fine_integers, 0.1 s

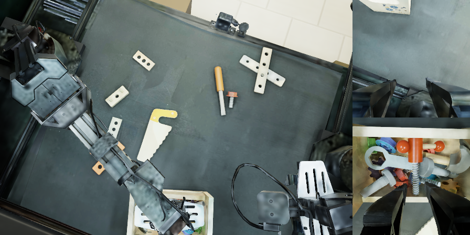R 263 42 93, 11 6 -99, 34 -94 -2, 24. L 132 266 208, 3 -8 -100, -93 -38 1, 47. Camera 153 18 779, -17 -7 -98, -35 94 0
26347,4166,9297,-30517,-5373,-1833,2379,13155,26604,20837,25619,-17210,1028,4663

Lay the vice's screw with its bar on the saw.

25986,3966,6663,-30778,-5430,-1506,2362,13176,26617,20833,25621,-17205,1008,4756
